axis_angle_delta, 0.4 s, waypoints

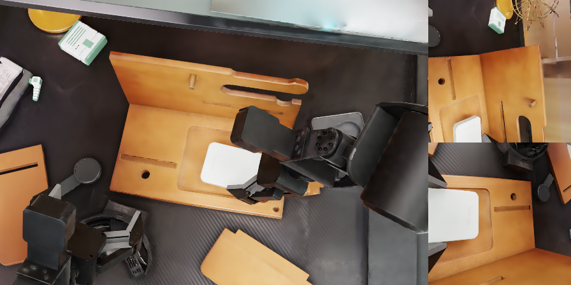R 358 51 53, 5 60 -80, 100 -8 -1, 64. L 267 231 123, 83 -11 -55, -15 -99 -2, 107. Camera 141 56 834, 30 5 -95, 17 -99 0

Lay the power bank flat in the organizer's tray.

right position: 0.5 0.6 -1.4; rotation: -0.05 -0.07 1.00 5.5; gripper: 4.7
